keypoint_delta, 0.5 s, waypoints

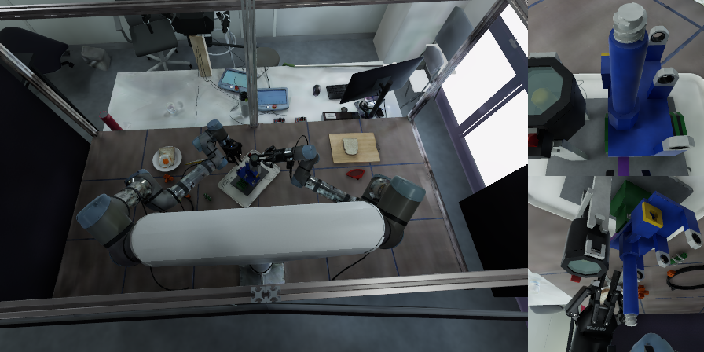R -23 1338 731, -86 49 15, -15 3 -99, 27. L -163 1485 785, 38 88 -29, -62 1 -78, 25. Camera 1651, 0 91 42, 100 0 0

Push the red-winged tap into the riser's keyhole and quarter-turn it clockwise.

R522580530524491552536543558 L500500500503500503497500496
